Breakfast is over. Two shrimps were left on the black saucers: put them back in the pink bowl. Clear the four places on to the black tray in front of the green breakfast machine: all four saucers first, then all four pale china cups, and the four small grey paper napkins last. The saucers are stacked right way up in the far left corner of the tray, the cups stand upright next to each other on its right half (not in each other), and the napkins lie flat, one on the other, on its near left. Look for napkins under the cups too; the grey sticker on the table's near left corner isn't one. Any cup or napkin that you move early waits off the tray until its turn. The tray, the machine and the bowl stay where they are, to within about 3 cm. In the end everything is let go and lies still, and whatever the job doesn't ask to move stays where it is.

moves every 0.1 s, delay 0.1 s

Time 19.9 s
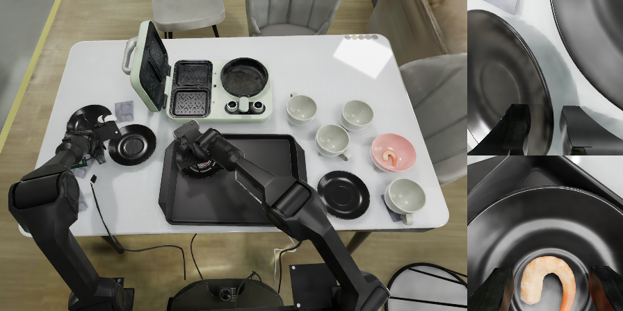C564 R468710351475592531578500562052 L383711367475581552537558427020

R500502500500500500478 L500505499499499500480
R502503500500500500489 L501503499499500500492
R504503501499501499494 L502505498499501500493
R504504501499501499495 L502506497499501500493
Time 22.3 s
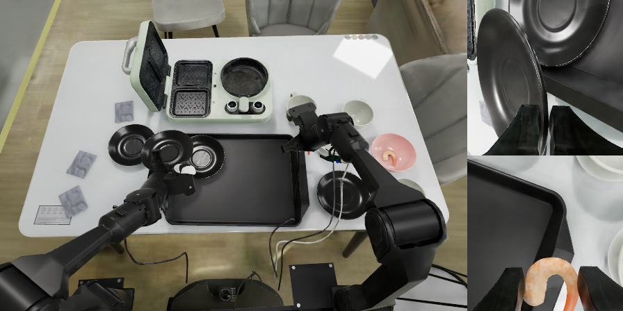C564 R548690351489594531594499535036 L454687330501573568508568427005

R575492498499509501500 L550513515503506505496
R574492495498509501500 L526525511501503507496
R574491494498508502500 L509529507500500508496
R573487495499508502500 L500517505501499507496
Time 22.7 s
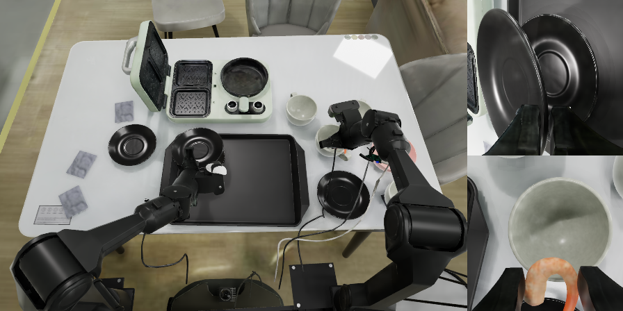C564 R571688351493595532597498526036 L470691333506572569503569427005

R573487496499508502500 L498506505502499505496
R573490497499508502500 L497498505503500505496
R573492498499508501500 L497496505504500505496
R563503500499507502500 L496495505504499505496
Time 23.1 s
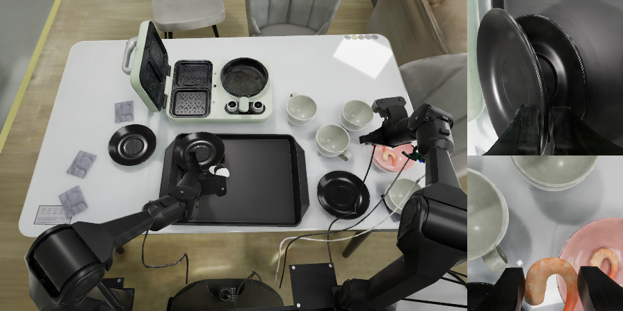C564 R600684351498594533599497515036 L471697333505574567502567426005

R552512501499506503500 L496496504503499505496
R531520500498504504500 L495496504503499504496
R514522499498502505500 L495497503502499504496
R503512500499501504500 L496498502501499503496
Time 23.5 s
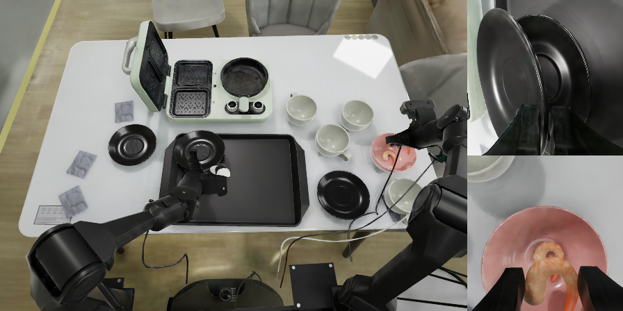C564 R617689351500595530600497509036 L471696334503573569500569427005

R500503502501501503500 L498499501
R499498502502501503500
R499497501502501502500
R499497501502501503500
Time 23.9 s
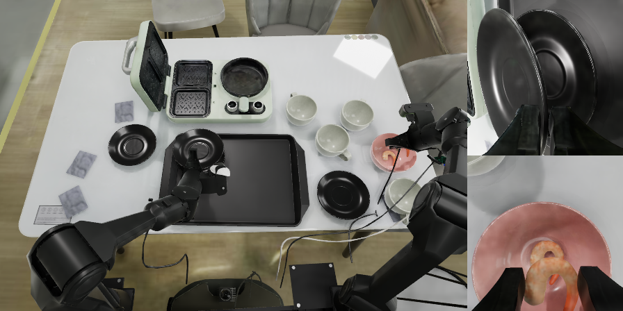C564 R618692351500596529600498509036 L470695334502572569499569428005

R499497501501501503500
R499497500
R499498500
hold
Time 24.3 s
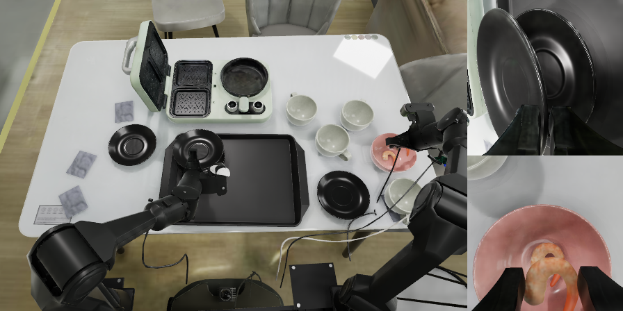C564 R618691351499595530600499508036 L470696334501572569499569428005

hold
hold
hold
hold
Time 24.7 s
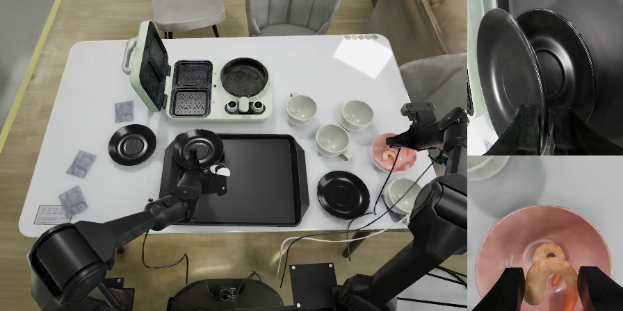C564 R618691351498595530600500508036 L470696334501572569499569428005

hold
R501507501501500499500 L500503500501500499496
R501513502 L501507500
R501522502502500499500 L501511500
R501527502 L500516499
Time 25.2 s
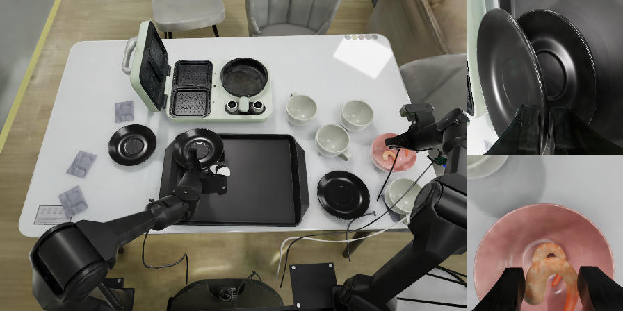C564 R618693351498595530600500508036 L470696335501571570500570429005

R501528501 L500516498
R500526501500500500500 L500515497
R501521501 L499512498
R501516500 L499510498
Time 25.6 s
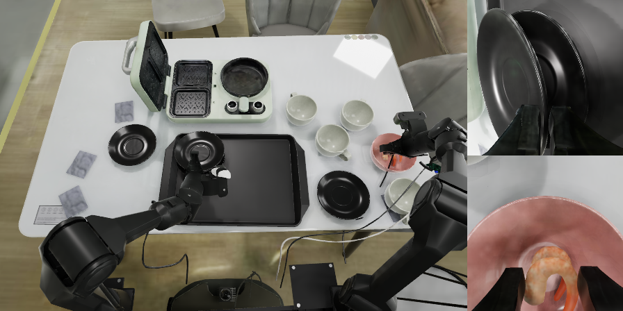C564 R617702351497595530600500508036 L471701335502572570500570428005

R500510500 L498506498
R500505501 L497504498
R501503501 L497502498
L497502498
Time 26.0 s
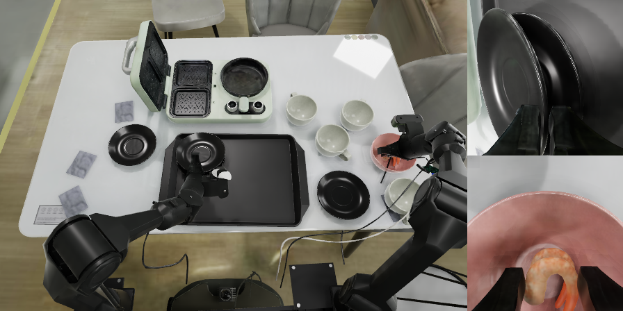C564 R617704351497595530600501508036 L471702335502572570500570428005

L496502498
L496503498
L497502498
L497502498
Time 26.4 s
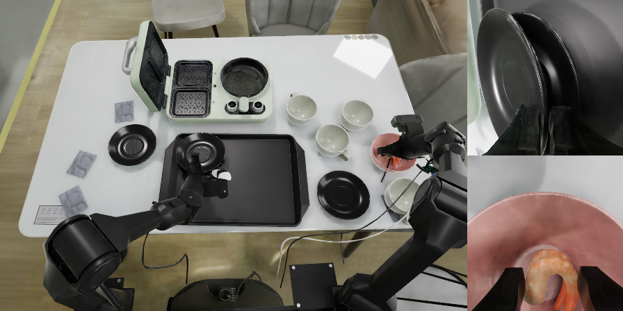C564 R618705351497595530600500508036 L471702335503572570499570428005

L497501499
L498501499
L498501499
L498501499
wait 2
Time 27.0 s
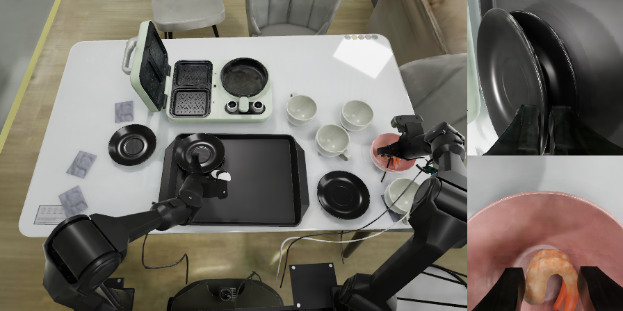C564 R618705351498595531600500508036 L471702334502572570499570428005

hold
hold
R499499500500500500514 L499500500500500500516
R499499500500500500512 L500500500500500500516
R499499500500500500506 L500495490500500500511
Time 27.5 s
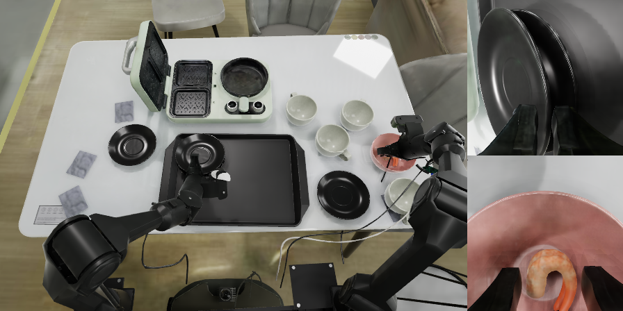C564 R618705351498595531600500508041 L471703334502572570499570428009

L501489481
R500486499 L499475479
R500472499 L497464481501500501500
R496457496500499499500 L480468491499496502500
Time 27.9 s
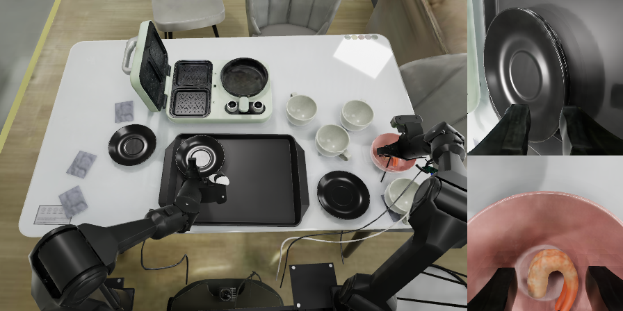C564 R617704351497595530600500508047 L470697329502571570503570429020

R494446493500498497500 L465478498497493502500
R484458482500494493500 L448493510495488501500
R474473474500491490500 L434505518495484501500
R468491466500488487500 L429511523495483500500
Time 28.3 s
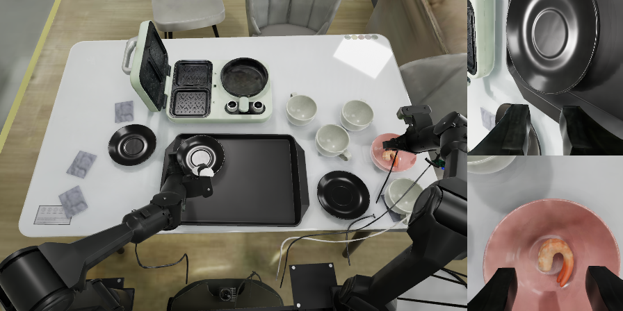C564 R614690348500595532599496511047 L456689329493573568512569428020

R466501466500486485500 L432511525496485498500
R465505465501484482500 L443514526497489497500
R464506464501483481500 L452518527498492498500
R461507462502482480500 L471526522497496499500
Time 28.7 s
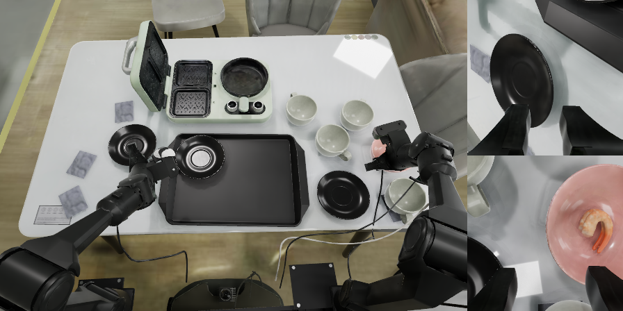C564 R600689335508594533594482528047 L430692336477575562529566431020

R458508460502482479500 L485531518497499499500
R459509461502482480500 L498523513498502498500
R461509464502483481500 L506513510499504498500
R466508469502485482500 L508506507500504498500
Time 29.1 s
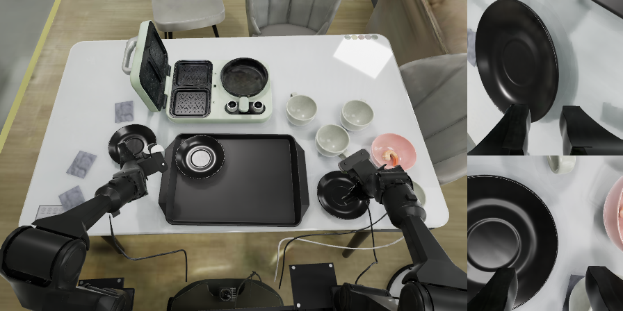C564 R584691319520590538580462547047 L422699339473577558533564430020

R470507473502487483500 L508504506500504498500
R476508475500488484500 L507503506500504498500
R481508476499490484500 L508504506500504498500
R485509478498491484500 L506503505500503499500
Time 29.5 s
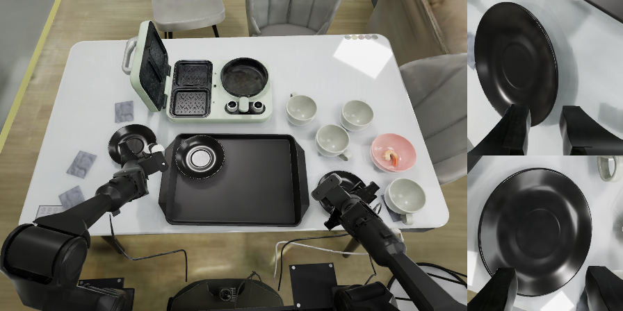C564 R571692309526585546566450556047 L423700340474577558533564430020

R488509479499492483500 L503502503
R490511484500492484500
R492513488501492484500
R500517495500495485500
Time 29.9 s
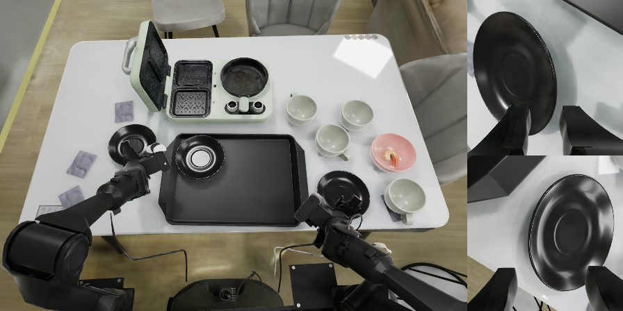C564 R562695301526583550555445563047 L424701341476577559531563429020

R509520500499497484500
R513514503499499486500
R512507504499498488500
R511503505500498489500
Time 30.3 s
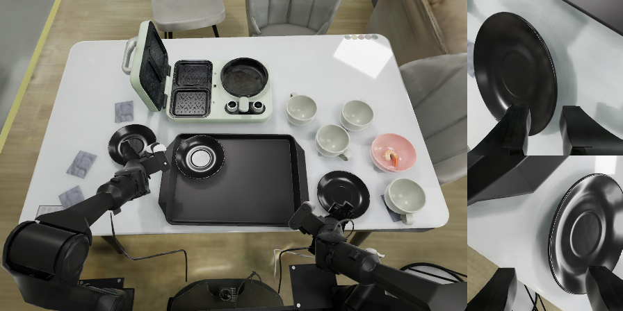C564 R561700299529581550551442564047 L424701341476577559532563429020

R511502504499499489500
R512502504499499489500
R512502503499498489500
R511500503500499490500
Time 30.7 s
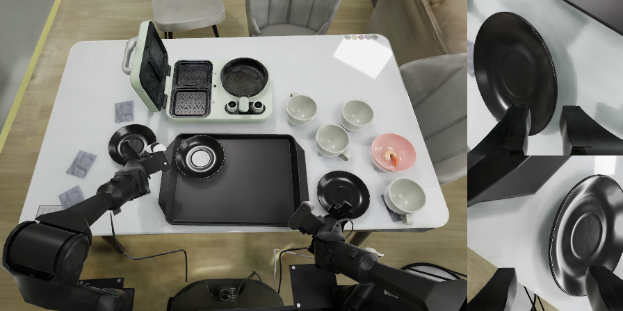C564 R561701300530581550549442565047 L424701341476577559532563429020

R509499502500500493500
R507499501500501495500
R504499500
R502499500
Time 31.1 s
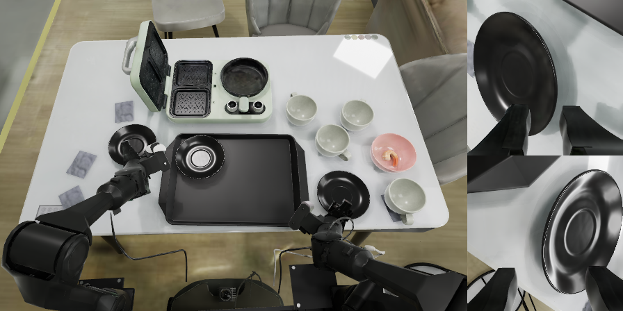C564 R563701300534579551545439565047 L424701341476577559532563429020

hold
hold
hold
hold
R498505505502499502472
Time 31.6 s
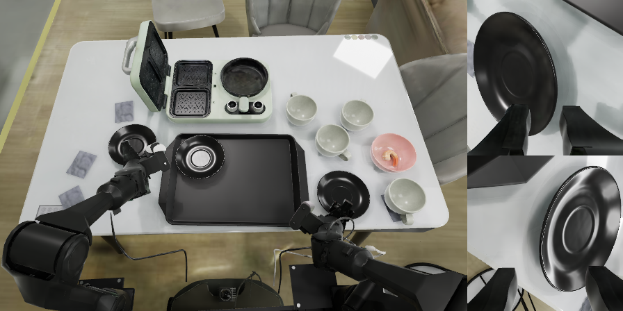C564 R564701300536579551544438565047 L424701341476577559532563429020

R497510511503498503472
R499518513503499503486
R502523513
R505521509500500501500
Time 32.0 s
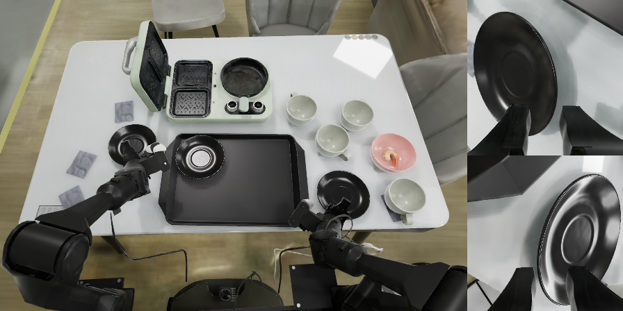C564 R564704304535577553544436563020 L424701341476577559532563429020

R506518505499501500500
R506513503
R506511502
R504506501
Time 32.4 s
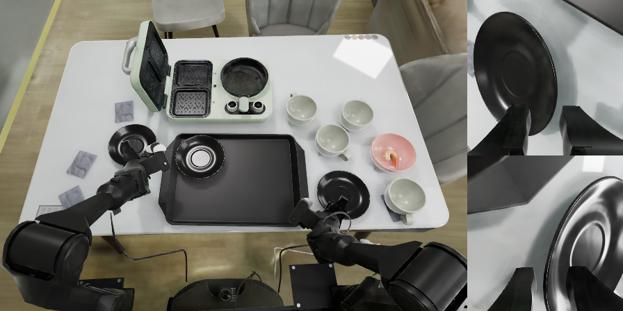C564 R565709306536577553543436564020 L424701341476577559532563429020

R503504499
R502504496498502502500
R502504495498502502500
R502505495498502502500
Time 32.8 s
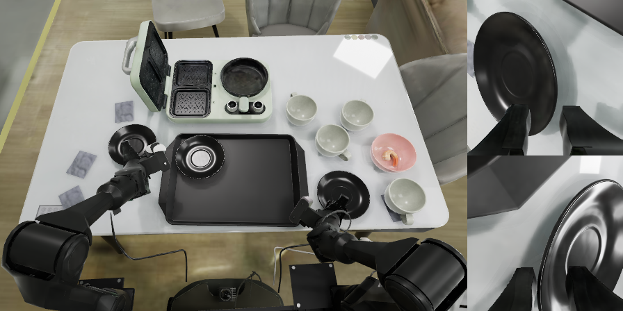C564 R566709308536576554542435563020 L424701341476577559532563429020

R502505495498502502500
R502504495498502502500
R502504494498502502500
R501504494498502502500
R501505494498502502480
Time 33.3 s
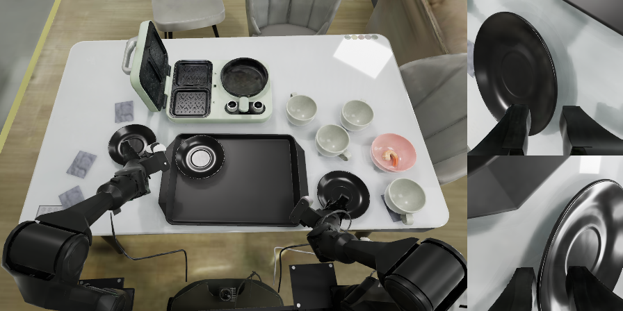C564 R566709308536576554542435563020 L424701341476577559532563429020

R501506494498502502480
R502503496499502501494
R502502497
R502503496
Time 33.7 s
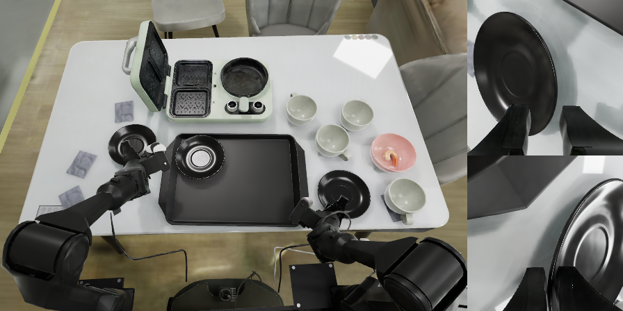C564 R566711307535577553543436564005 L424701341476577559532563429020

R502503496
R502496496
R502489496
R501476496
